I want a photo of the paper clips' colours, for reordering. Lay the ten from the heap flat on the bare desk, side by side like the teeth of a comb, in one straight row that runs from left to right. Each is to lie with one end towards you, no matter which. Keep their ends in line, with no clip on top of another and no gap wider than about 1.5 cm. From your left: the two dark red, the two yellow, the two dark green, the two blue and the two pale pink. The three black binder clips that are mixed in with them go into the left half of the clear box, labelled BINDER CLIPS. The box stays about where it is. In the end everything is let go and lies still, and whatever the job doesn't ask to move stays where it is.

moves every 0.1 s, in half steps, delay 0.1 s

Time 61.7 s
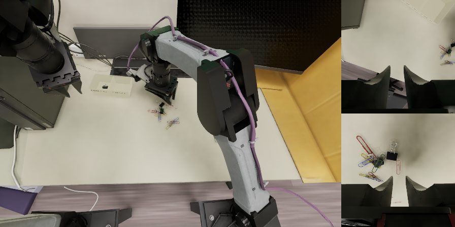C561 R505630335501600498541501591026 L440584312482592535590500544027

R502520494
R498516499
R500518497
R503518497
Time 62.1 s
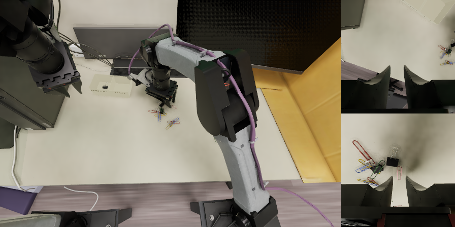C561 R505633334501600498541502591026 L440584312482592535590500544027

R501512498
R501514498
R501516498
R501518498
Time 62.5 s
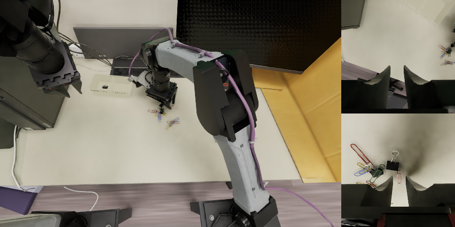C561 R505635334501600498541501591026 L440584312482592534590500544027

R503516497
R504516498
R504516498
R504516498
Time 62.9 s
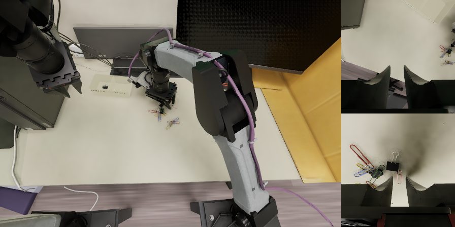C561 R505635334502600499540500591026 L440584312482592534590501544027

R504516498
R504516498
R504516498
R504516498
R504516498499502502480
R504516498499502502480
R504516495497502500489
R507516492
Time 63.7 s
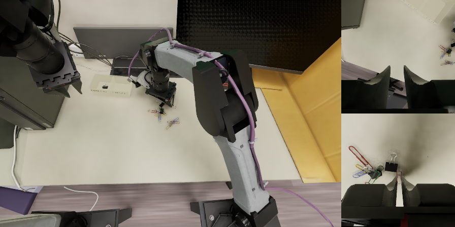C561 R505635335502600500540499591008 L440584312482592534590501544027

R505516494
R505516494
R503494497497502497500
R500472503
R505438504501512496500
R502404510508522497500
R526410501511534499500
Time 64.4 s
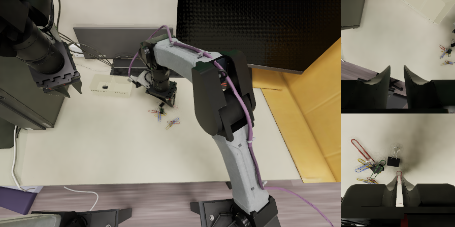C561 R506630333506600496542501591008 L440584312482592534590501544027

R548426493513540503500
R564438481510540503500
R578444483512542505500
R584452482512544505500
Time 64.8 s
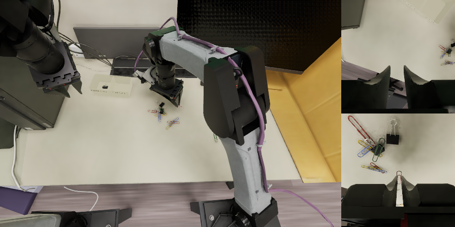C561 R514625329507600496555500583008 L440584312482592534590501544027

R582460478510542503500
R580464477510542503500
R582466475510542503500
R580466477510542503500
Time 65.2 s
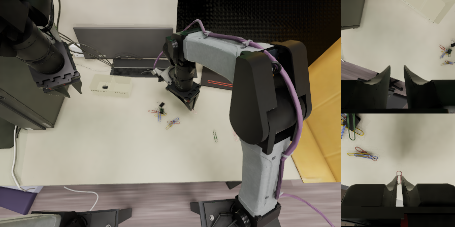C561 R527624323506600495570499572008 L440584312482592534590501544027

R580466477511542502500
R580470477511542502500
R579470475511540502500
R580472477511540502500
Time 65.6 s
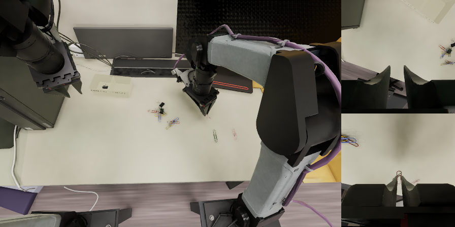C561 R540623318506600495582498558008 L440584312482592534590501544027

R582472475511540502500
R579474475510540501500
R580474474510540501500
R580476474510540501500
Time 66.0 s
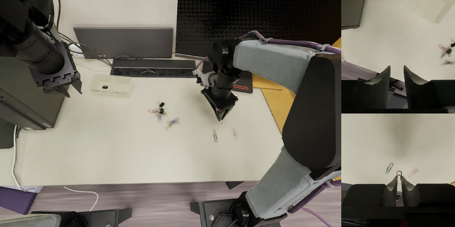C561 R552623313505600494591498542008 L440584312482592534590501544027

R579478473510538501500
R577488474511540502500
R577498474510540503500
R569502475509538505500
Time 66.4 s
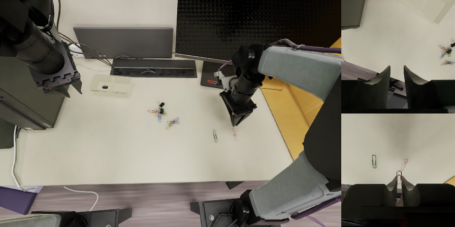C561 R566624308504600494597498524008 L440584312482592534590501544027

R546516484509532505500
R524524494509528505500
R510526495509524505500
R507524495508524507500
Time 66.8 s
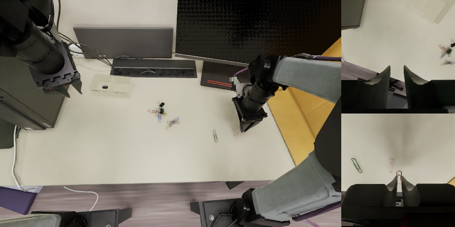C561 R572629306503600497599497512008 L440584312482592534590501544027

R504514495503520505500
R501512498503516505500
R500514500503512505500
R500518497502510504500
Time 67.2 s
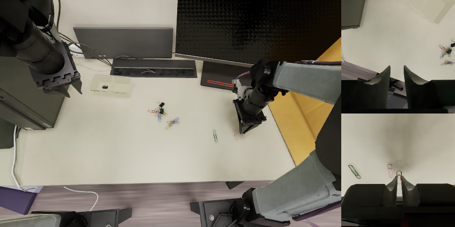C561 R572632305502600498600498508008 L440584312482592534590501544027

R501518496502510504500
R501516498502510504500
R501514498502510504500
R501512498502510504500
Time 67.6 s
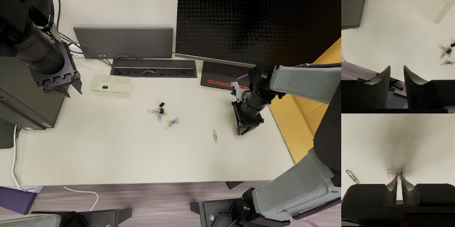C561 R572635305502600498600498508008 L440584312482592534590501544027

R503508497500510503500
R501506496500510503500
R501506496500510503500
R503506497500510503500
R503506497500510503500
R503506497502510504500
R501506496500508503500
R501506496500508503500
R503506497500510503505
R503506497502510504505
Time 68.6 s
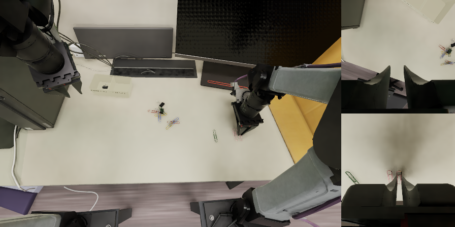C561 R572635305502600498600498508009 L440584312482592534590501544027

R501506496502510504500
R498506496500508506500
R498506496500508506500
R498506496500508506500
R499484502502508507500
R501462508502510510500
R492426512502522513511
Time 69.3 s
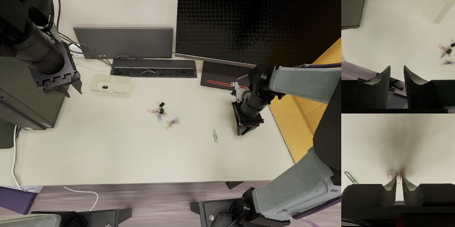C561 R572635304501600496600499507012 L440584312482592534590501544027

R489396525509536511511
R463408537513544506507
R441426541516548503500
R425446538511548502500
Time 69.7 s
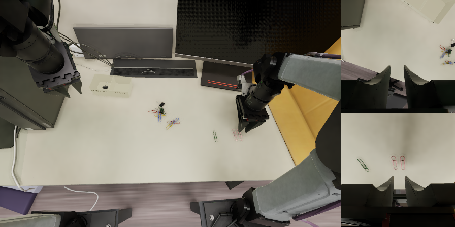C561 R568624306498600494600502493023 L440584312482592534590501544027

R412458532509546502500
R410466534509548502500
R410470534509550502500
R409474533506550502500
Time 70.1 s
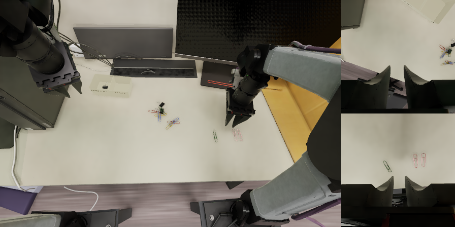C561 R554622309498600496597501477023 L440584312482592534590501544027

R409478533503552503500
R410482531503550503500
R409484530502552501500
R409482530502550501500
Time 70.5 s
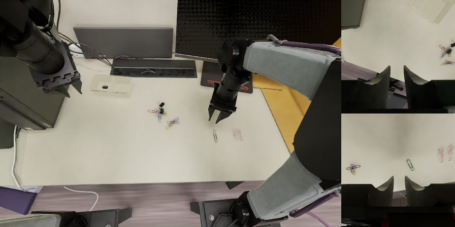C561 R540621312498600496591500459023 L440584312482592534590501544027

R410484531503550503500
R410486531503550503500
R410486531503550500500
R416486528504548498500
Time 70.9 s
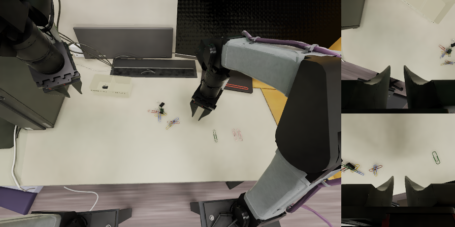C561 R526622315498600496582499443023 L440584312482592534590501544027

R431496525504544498500
R451504524505540497500
R465508523505536497500
R472506523507530495500
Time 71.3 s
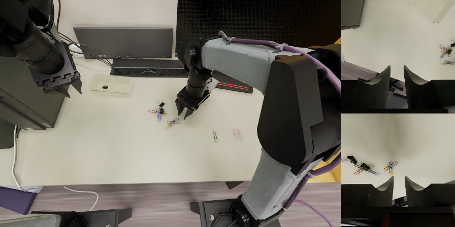C561 R516624316500600495573497431023 L440584312482592534590501544027

R481498526508522497500
R489498525508516499500
R494500526510512501500
R497502521508508499500
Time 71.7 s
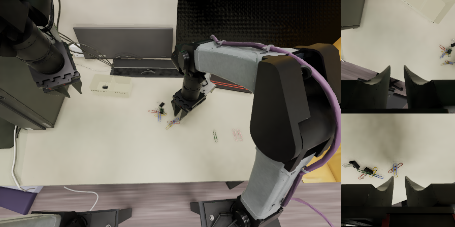C561 R514626317500600496568497427023 L440584312482592534590501544027

R501506514506508500500
R502512510504506498500
R503514505501506498500
R504512501500506497500
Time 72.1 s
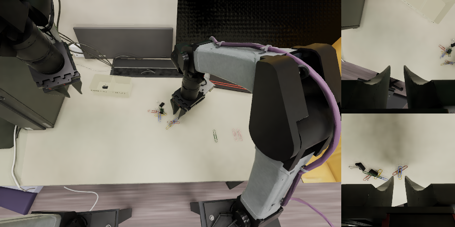C561 R513628319500600498568499426023 L440584312482592534590501544027

R504506501501506498500
R505500504501506498500
R505498504501506498500
R505496504501506498500
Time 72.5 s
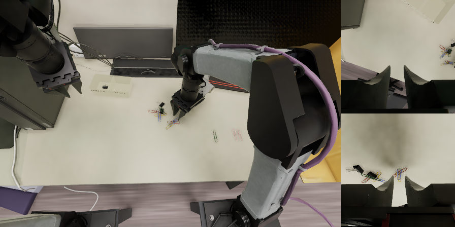C561 R513629318500600497568498426023 L440584312482592534590501544027

R505496504501506498500
R503496505501506498500
R505496504501506498500
R503496505501506498500
R503496505501506498500
R503496505501506498500
R503496505503506500500
R503494505503506500500
R503494505503506500500
R505494504
R505496504
R505494504
R505494504
R505494504
R503494505
R505494504
R505494504
R505494504
R505494504
R505494504
R503494505
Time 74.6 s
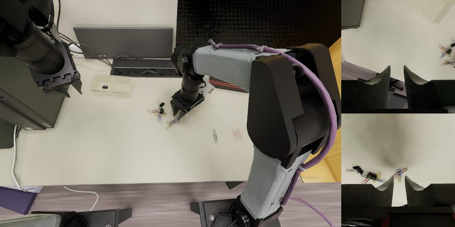C561 R513630318500600497567498425023 L440584312482592534590501544027

R502494504
R500494503
R500494503
R500492503
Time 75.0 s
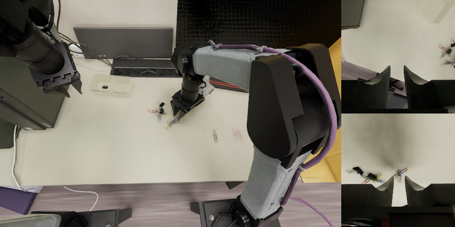C561 R513630318500600497566498425023 L440584312482592534590501544027

R502492504
R502492504
R500504503
R502512501
R501512498
R503514497
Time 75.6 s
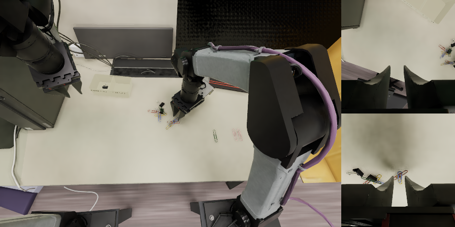C561 R513632318500600498566499425023 L440584312482592534590501544027

R503514500
R503516500
R503516500
R503518500
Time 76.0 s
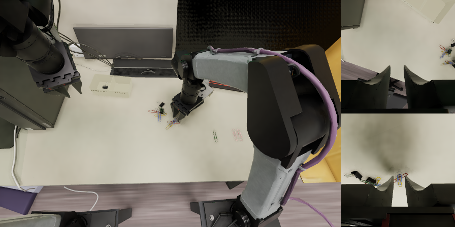C561 R513633318499600499566500425023 L440584312482592534590501544027

R503522497
R503522497
R504518495
R503512497
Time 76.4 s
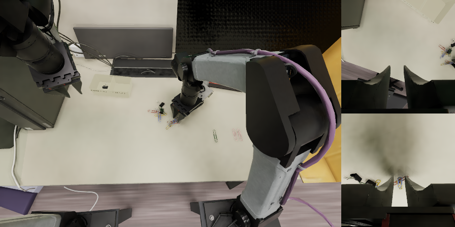C561 R513635319499600500566500425023 L440584312482592534590501544027

R503512497
R503512497
R504512498
R504512498
R503512497
R503512497
R503512497
R503512497
R503512497
R503512497497500497483
R503510497497500497483
R501510498497500497491
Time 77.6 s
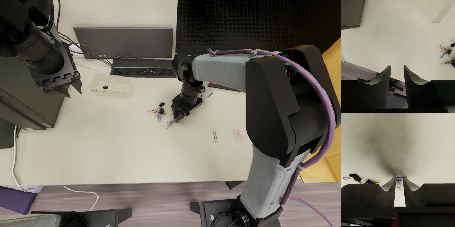C561 R513635318499600499566500425008 L440584312482592534590501544027

R503510500
R503510500
R503510500
R499488504498500496500
R498464509501500493500
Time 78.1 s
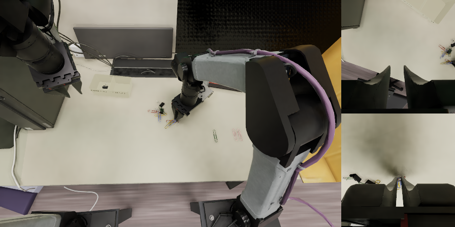C561 R513635318500600499566500425008 L440584312482592534590501544027

R505432512504488493500
R507402516508476494500
R528408513511462499500
R550420509513454503500
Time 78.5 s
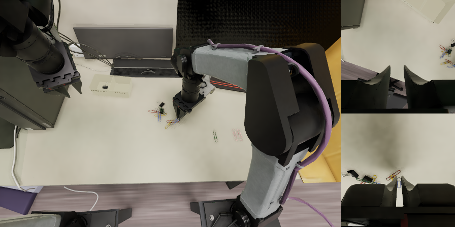C561 R516628317505600495570493429008 L440584312482592534590501544027

R551434502510458503500
R570448495509458502500
R581462485504454501500
R572470483502458501500
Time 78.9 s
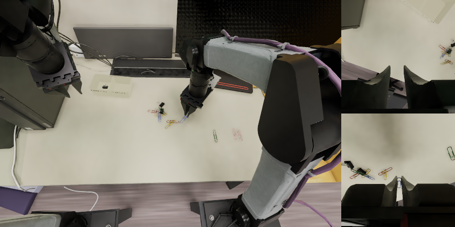C561 R525623316505600497582494443008 L440584312482592534590501544027

R575470486504454501500
R578470483506452502500
R570468489506456502500
R575468493507454504500
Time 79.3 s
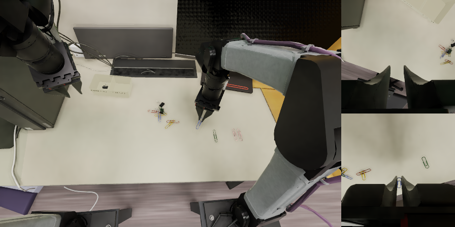C561 R537623313506600495591493459008 L440584312482592534590501544027

R577472490506452502500
R570474489506456502500
R570482492508454507500
R573492491508450509500
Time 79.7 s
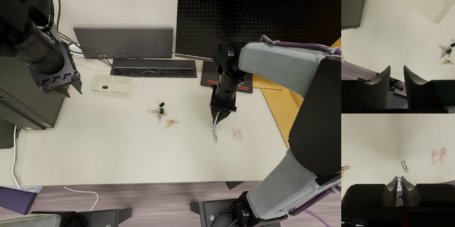C561 R548623311505600495597494476008 L440584312482592534590501544027

R563494491506456508500
R539508494506458508500
R520518501508460509500
R513520500507464511500
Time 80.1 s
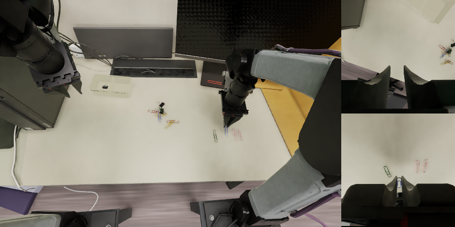C561 R557628309505600496600495495008 L440584312482592534590501544027

R511518499505470510500
R504516501503478508500
R500516500502486507500
R497514500502492507500
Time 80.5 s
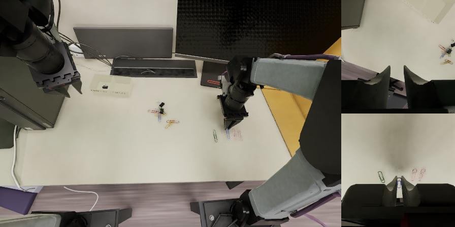C561 R559632309504600498600496505008 L440584312482592534590501544027

R498514499499494507500
R497512500501496508500
R497512503502496507500
R497512500502498507500
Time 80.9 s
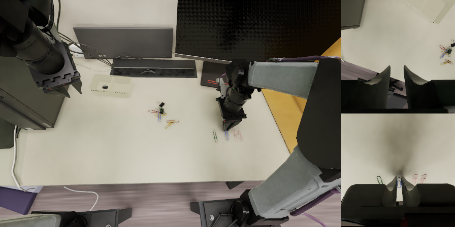C561 R559635309503600498600497506008 L440584312482592534590501544027

R497506500500498506500
R497504500500498506500
R497506500500498506500
R497506500500498506500
R497506500500498506500
R497506500500498506500
R497506500500498506500
R497504500500498506500
R497504500500498506508
R497506500500498506508
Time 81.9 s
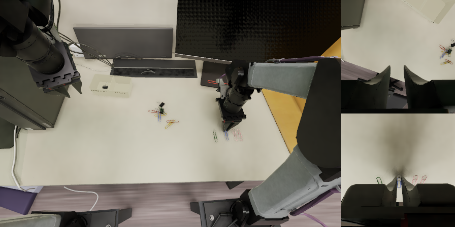C561 R559635309503600498600497506009 L440584312482592534590501544027

R497506500500498506506
R492506501501496508500
R492506501501496508500
R490506499501498508500
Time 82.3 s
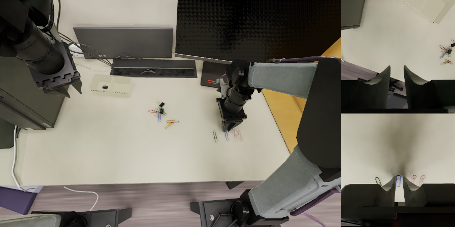C561 R559635309504600498600496506014 L440584312482592534590501544027

R490484505501498511500
R491462511501498514500
R484428513501510514507
R480396523505522515507
R454404532511532512500
R430422532516538509500
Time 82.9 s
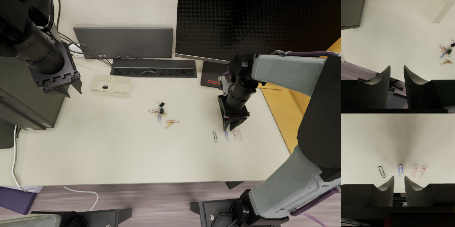C561 R557627308500600492600500499021 L440584312482592534590501544027

R417438523515538507500
R402450516510536506500
R399456519510538506500
R399460519510538506500
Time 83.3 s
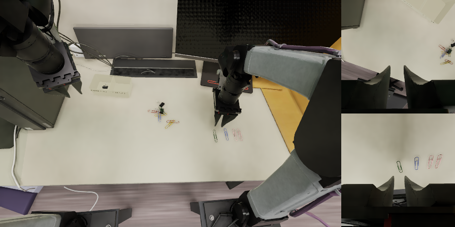C561 R545623309500600494599499484021 L440584312482592534590501544027

R399464516508540507500
R399470514505542507500
R400474512505542507500
R400478509500542506500
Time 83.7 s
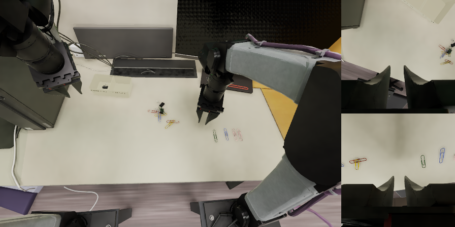C561 R531622310500600497595499467021 L440584312482592534590501544027

R398480508500540506500
R399480511502540504500
R402490510502540504500
R404500510503542503500
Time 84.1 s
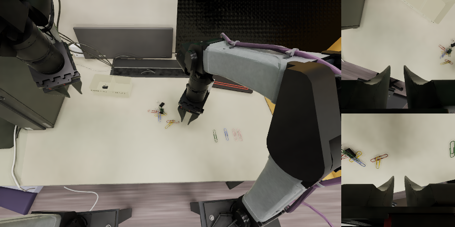C561 R516622310500600496588498452021 L440584312482592534590501544027

R414504508504540501500
R437518509506534502500
R459524517509526502500
R478528513506520500500
